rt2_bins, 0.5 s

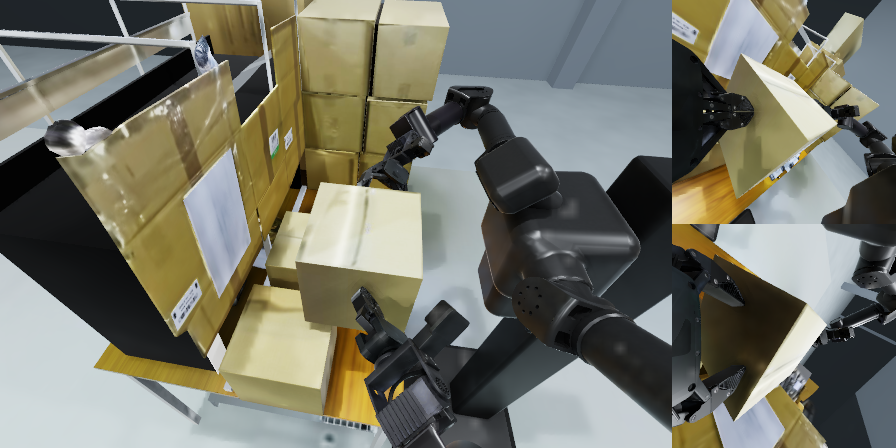R 351 -44 474, 25 90 -35, 83 -1 56, 103. L 361 214 492, 36 -86 -36, -72 -1 -69, 0. Camera 361 552 1041, 11 -69 -72, -99 -16 1

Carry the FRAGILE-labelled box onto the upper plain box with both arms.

0 161 91 126 113 129 118 0 162 93 126 132 128 134 255
